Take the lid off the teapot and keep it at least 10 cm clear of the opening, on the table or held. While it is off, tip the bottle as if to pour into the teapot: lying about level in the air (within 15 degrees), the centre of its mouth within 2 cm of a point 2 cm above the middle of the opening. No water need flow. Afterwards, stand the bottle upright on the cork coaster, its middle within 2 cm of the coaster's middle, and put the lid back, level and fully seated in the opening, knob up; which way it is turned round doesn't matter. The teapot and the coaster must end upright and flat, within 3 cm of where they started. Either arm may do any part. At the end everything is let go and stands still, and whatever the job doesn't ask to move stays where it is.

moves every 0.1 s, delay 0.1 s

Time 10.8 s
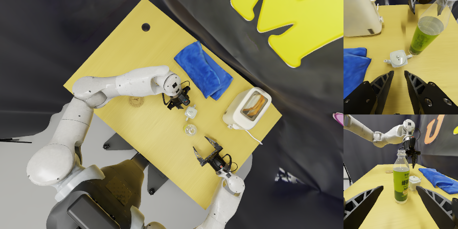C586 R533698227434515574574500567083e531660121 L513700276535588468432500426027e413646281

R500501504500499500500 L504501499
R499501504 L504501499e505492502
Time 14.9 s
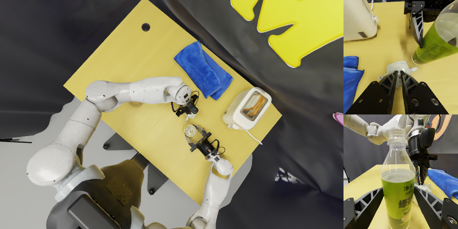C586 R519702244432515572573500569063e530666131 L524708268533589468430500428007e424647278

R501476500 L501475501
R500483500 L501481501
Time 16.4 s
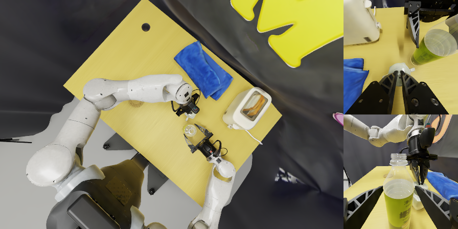C586 R520695244432515572573500568078e532664129 L524701268534588468430500428007e424645279

R499514500
R499508500
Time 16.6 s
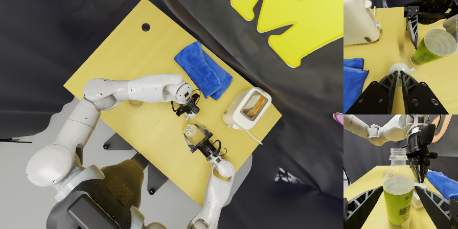C586 R520698244432515572573500568078e531665129 L524701268534588468430500428007e424645279

R500508500
R500509500
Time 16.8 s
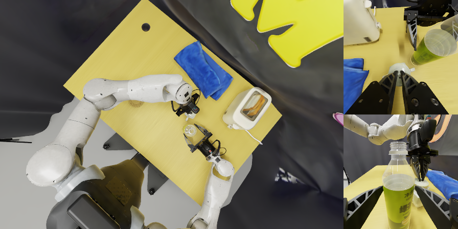C586 R520699244432515572573500568078e531665130 L524701268534588468430500428007e424645279

R499510500
R499507501
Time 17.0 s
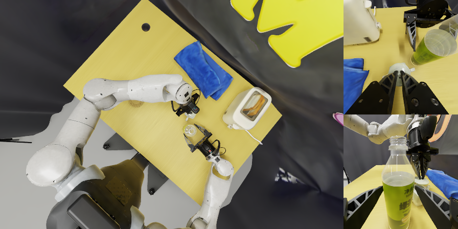C586 R520701244432515572573500568078e531666131 L524701268534588468430500428007e424645279

R499504501500500500495
R499502500500500500495
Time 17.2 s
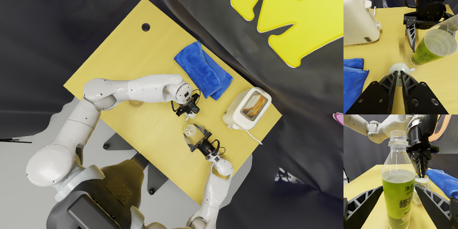C586 R520702244432515572573500568077e530666131 L524701268534588468430500428007e424645279

hold
hold
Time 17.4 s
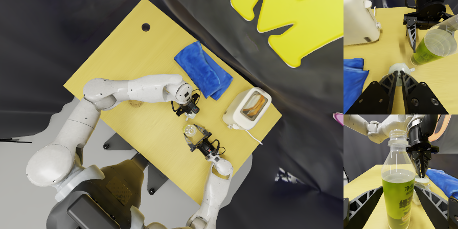C586 R520702244432515572573500568074e530666131 L524701268534588468430500428007e424645279

hold
hold
R500501500500500500482
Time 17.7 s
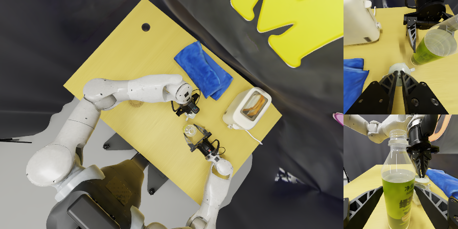C586 R520702244432515572573500568074e530666131 L524701268534588468430500428007e424645279

R500500500500500500482
R500500500500500500489
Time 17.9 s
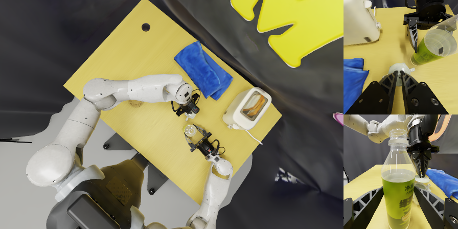C586 R520702244433515572573500568064e530667131 L524701268534588468430500428007e424645279

R500500500500499500493
R500500500500499500493
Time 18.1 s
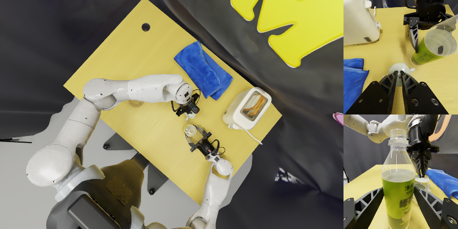C586 R520702244432515572573500568062e530667131 L524701268534588468430500428007e424645279

R500500500500500500493
R500496500
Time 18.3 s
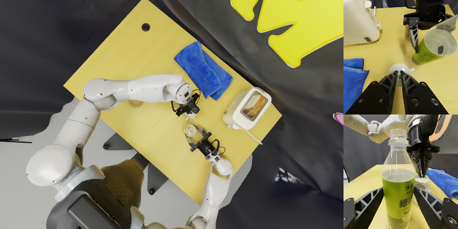C586 R520702244432515572573500569062e530667131 L524701268534588468430500428007e424645279

R500491500
R501482500
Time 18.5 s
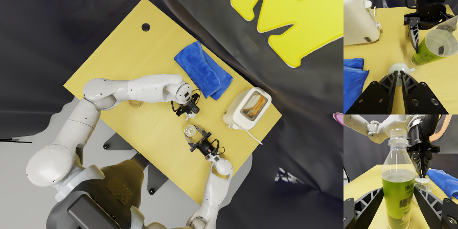C586 R519702244432515572573500569062e530666131 L524701268534588468430500428007e424645279

R501475500
R501482500
